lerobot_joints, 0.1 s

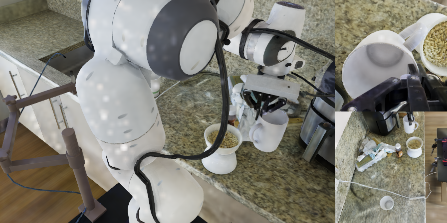R joints -6 -14 0 -138 0 123 -26, 445 -45 237, -4 0 -100, -33 94 2, 5. Camera -265 -279 816, 59 51 -63, 65 -76 0
{"j1.pos": -5.6, "j2.pos": -13.8, "j3.pos": -0.1, "j4.pos": -138.1, "j5.pos": -0.5, "j6.pos": 122.7, "j7.pos": -25.8, "grip.pos": 6}

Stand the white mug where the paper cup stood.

{"j1.pos": -7.2, "j2.pos": -16.4, "j3.pos": -2.7, "j4.pos": -146.0, "j5.pos": -1.3, "j6.pos": 130.3, "j7.pos": -30.3, "grip.pos": 0}
